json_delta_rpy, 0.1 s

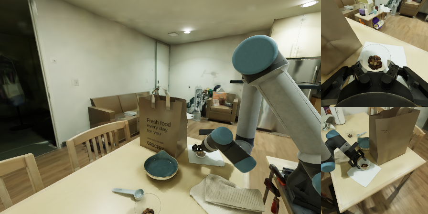R 445 -60 47, 40 -58 -71, -82 -57 1, 79. Camera 286 660 485, 53 -81 -23, -84 -55 1

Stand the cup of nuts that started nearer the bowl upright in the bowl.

{"arm": {"position": {"x": 4.7, "y": 17.5, "z": 15.0}, "rotation": {"roll": 0.0, "pitch": 0.0, "yaw": 2.5}}}
